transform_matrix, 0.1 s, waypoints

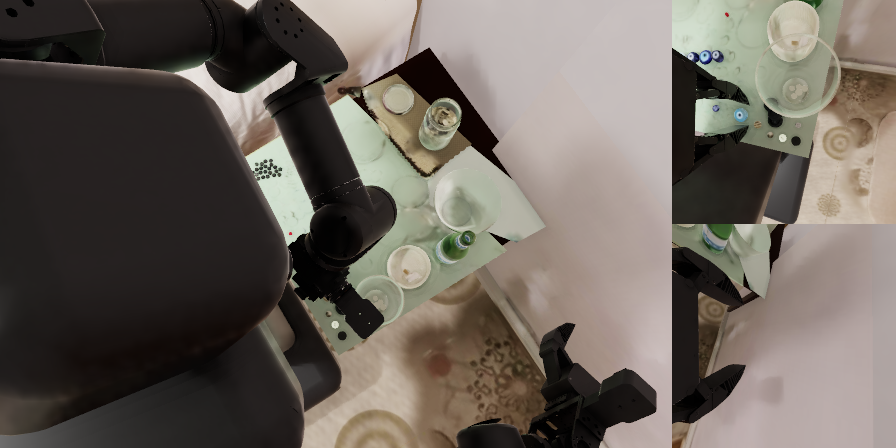R 469 -337 159, 78 22 -59, 27 -96 0, 94. L 160 -17 14, 0 0 -100, -98 -19 0, 36. Camera 137 -102 986, 10 17 -98, 85 -52 0
right matrix: 0.566 0.270 0.779 0.469 0.156 -0.963 0.220 -0.337 0.810 -0.002 -0.587 0.159; gripper: 0.094
left matrix: 0.187 -0.982 0.003 0.160 -0.982 -0.187 0.003 -0.017 -0.002 -0.003 -1.000 0.014; gripper: 0.036

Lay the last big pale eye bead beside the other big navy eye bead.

left matrix: 0.196 -0.981 -0.002 0.159 -0.981 -0.196 0.004 -0.017 -0.004 0.002 -1.000 0.013; gripper: 0.035
